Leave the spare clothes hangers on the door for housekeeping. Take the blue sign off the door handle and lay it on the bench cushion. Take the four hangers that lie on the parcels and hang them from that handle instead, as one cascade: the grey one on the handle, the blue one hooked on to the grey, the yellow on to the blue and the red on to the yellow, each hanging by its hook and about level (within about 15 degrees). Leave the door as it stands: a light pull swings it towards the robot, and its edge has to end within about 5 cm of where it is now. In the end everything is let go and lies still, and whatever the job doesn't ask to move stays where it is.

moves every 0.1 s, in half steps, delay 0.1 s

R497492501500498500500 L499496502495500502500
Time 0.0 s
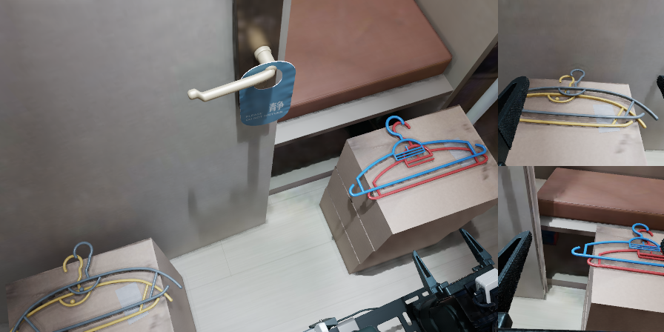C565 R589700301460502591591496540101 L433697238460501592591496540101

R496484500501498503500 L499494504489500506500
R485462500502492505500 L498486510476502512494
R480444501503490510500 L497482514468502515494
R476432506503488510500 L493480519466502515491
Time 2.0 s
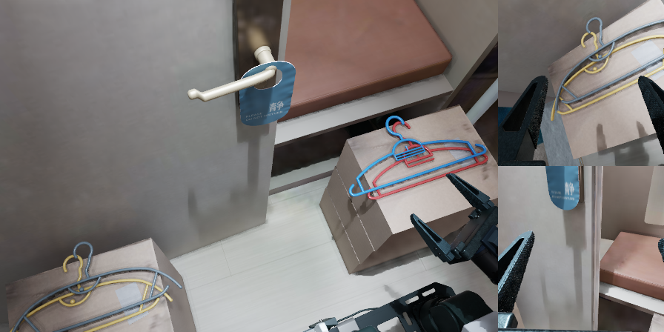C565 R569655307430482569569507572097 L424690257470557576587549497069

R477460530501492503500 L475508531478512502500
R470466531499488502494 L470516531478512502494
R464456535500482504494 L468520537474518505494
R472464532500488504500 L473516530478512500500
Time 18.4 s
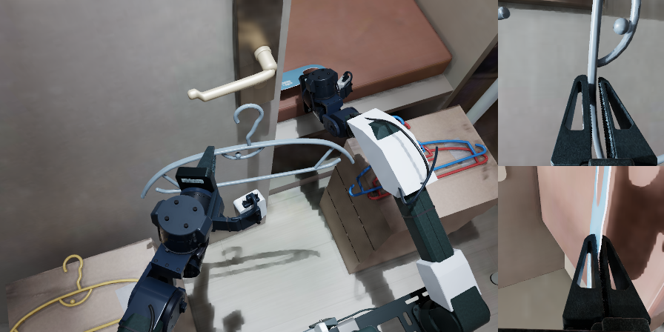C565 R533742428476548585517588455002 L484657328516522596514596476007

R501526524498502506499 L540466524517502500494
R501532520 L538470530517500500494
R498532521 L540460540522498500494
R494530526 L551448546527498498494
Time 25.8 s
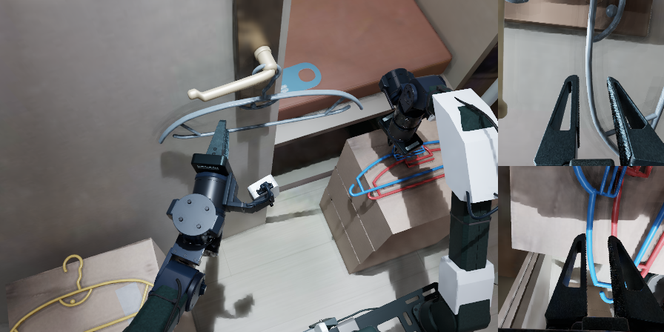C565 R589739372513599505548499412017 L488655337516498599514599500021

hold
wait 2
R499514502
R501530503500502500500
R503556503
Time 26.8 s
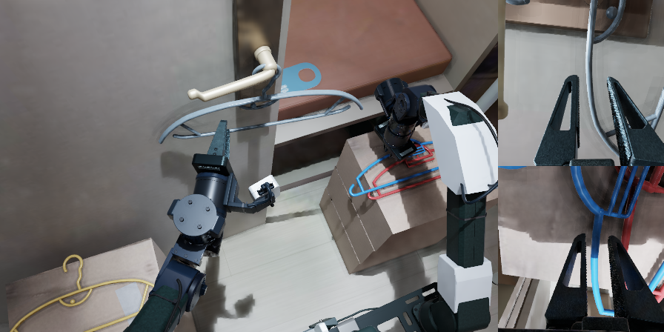C565 R590750373513599505547498412017 L489655337516498599514599500021

R501528498
R501516498
R501508498500500500484
R500504500502500501484
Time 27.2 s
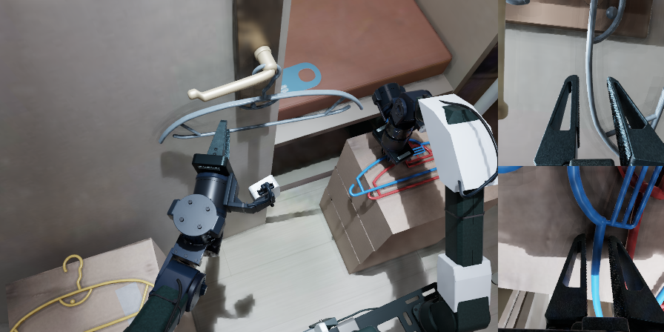C565 R590754373513599505547498412007 L489655337516498599514599500021

R500504500500502500494
R500504500499502502494
R500504500499500502494
R509464478
R514424458
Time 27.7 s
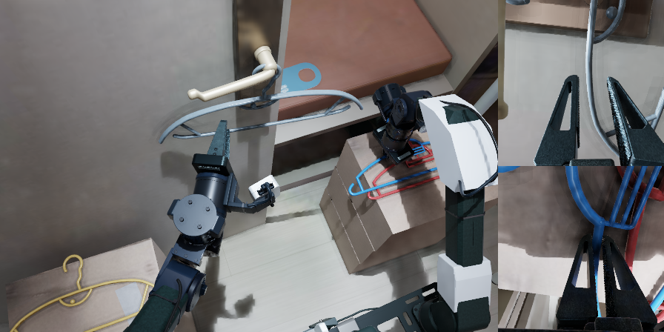C565 R590754372513599504547498412008 L489655337516498599514599500021

R511430468
R500456494
R497486501
hold
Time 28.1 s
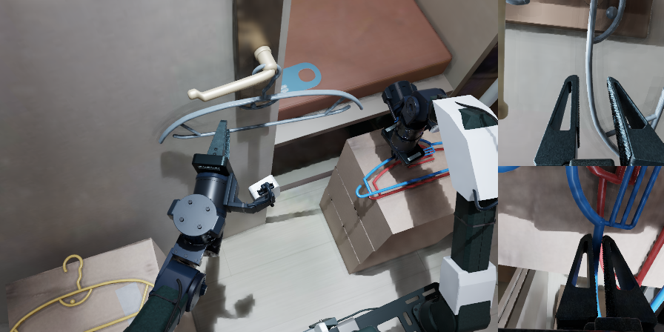C565 R592745368513599505547498412008 L489655337516498599514599500021

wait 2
R485490494505498504494 L490512494494500500500
R472486489510496506494 L478522489487500499500
R454472482519494512494 L460540482479498498500
R442462477524492516494 L446548479475496499500
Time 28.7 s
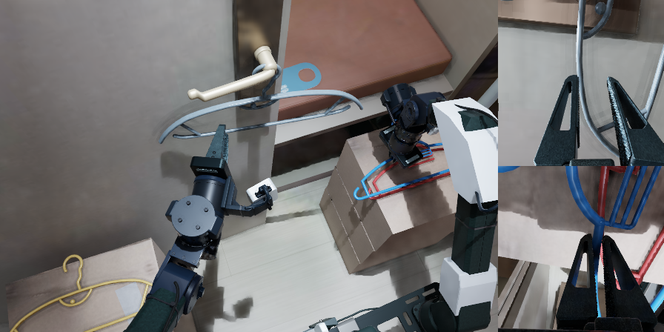C565 R589744366510599508548503412008 L487658336516503599515599495021

R444460473522492515494 L447550477474498500500
R446460474522492515494 L448548475475498499500
R442464473524492516494 L445550472473496498500
R443464471525492514494 L444552473472496500500
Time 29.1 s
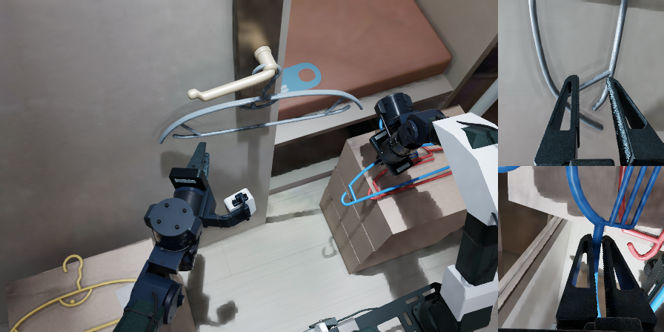C565 R577738362497597525551522417008 L477669331515522596516596476021

R442462468525492514494 L446552472472498500500
R442462468526492517494 L445554472473496498500
R442464468524490516494 L445556472473496498500
R443464464524490516494 L447556470473496498500
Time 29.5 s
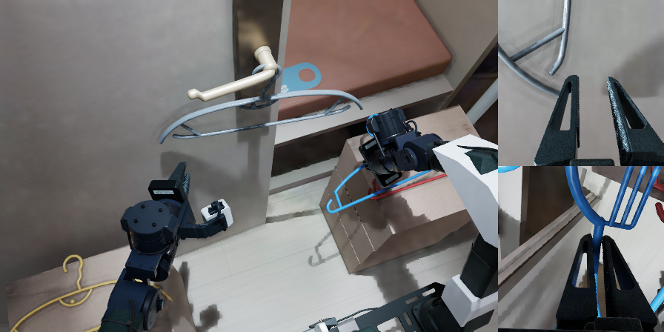C565 R566732356487591539552540424008 L467679326515539591517590459021

R440464466524492516494 L445556470471496497500
R441466464525492514494 L445554470471496497500
R441466464525490514494 L445554470472496500500
R440466461525490514494 L447554470472496500500
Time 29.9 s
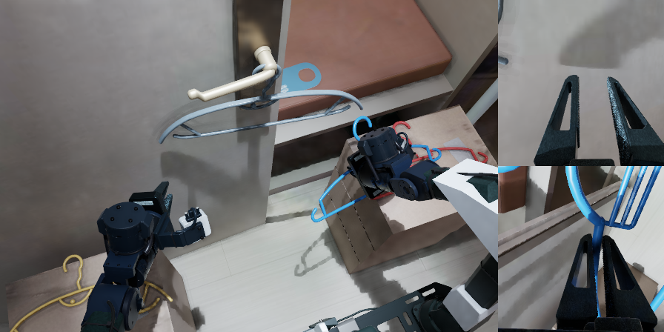C565 R555727350475582551551556435008 L458689320514555582519580443021

R442466462525492514494 L447554470473496498500
R438468460524490516494 L447556470473496498500
R437468458524490516494 L445558470471496497500
R439468459524492516494 L448558469471496497500
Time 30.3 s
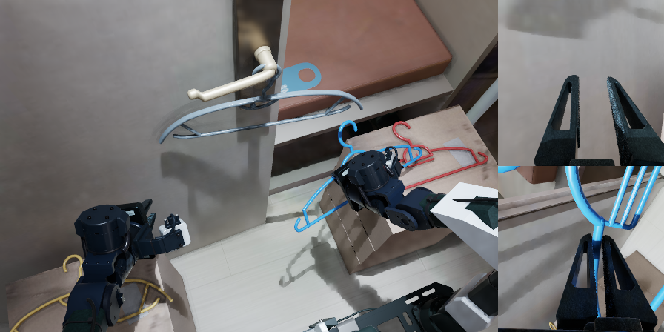C565 R544721343466570563547570447008 L449700314514569571521569430021

R438468460524490516494 L447556470473496498500
R436468462524490516494 L450556469471498497500
R438470462522492515494 L450556469471496497500
R435470463522490515494 L447554470471496497500
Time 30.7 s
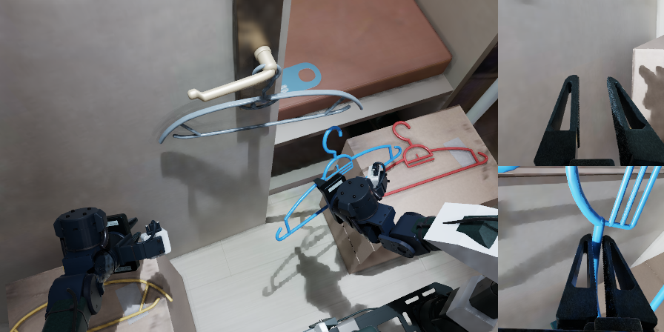C565 R534715338457557570542582460008 L440708309514579560522556420021

R434470465522490515494 L448556469471496497500
R436472466521490513494 L450554469473496498500
R436472470521490513494 L451554467471496497500
R434470476522490515494 L449554465472496495500
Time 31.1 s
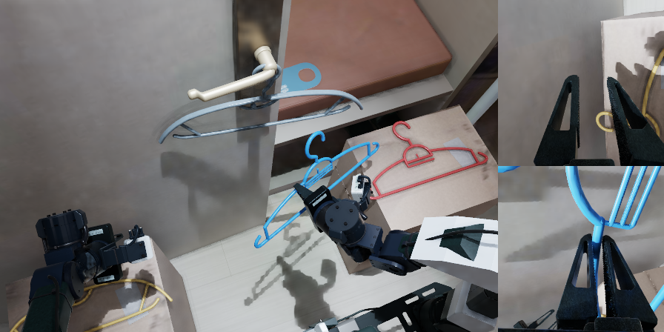C565 R520707331447538576534591478008 L430719302513589543524539411021

R435472479520492514494 L449554467472496495500
R434472487520492514494 L450554463472496495500
R432466492520490514494 L451554466472496495500
R439466497519492516494 L453550466474496496500
